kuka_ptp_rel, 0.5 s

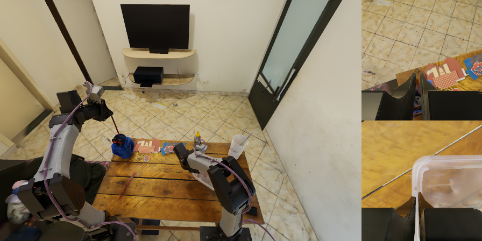R joints 34 103 60 -36 39 59, 315 -148 38, 48 -43 -76, -53 -84 14, 2. L joints 18 91 96 -33 34 16, 447 310 342, 87 -31 -39, -33 -94 1, 6. Camera -88 -64 832, 70 2 -71, 3 -100 0

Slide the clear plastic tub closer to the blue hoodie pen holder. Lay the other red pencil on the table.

R: PTP_REL {A1 0.11, A2 0.11, A3 0.02, A4 0.03, A5 0.02, A6 0.15}
R: GRIP(0.0)
L: PTP_REL {A1 0.20, A2 -0.34, A3 -0.94, A4 0.99, A5 0.31, A6 -0.15}
L: GRIP(0.0)
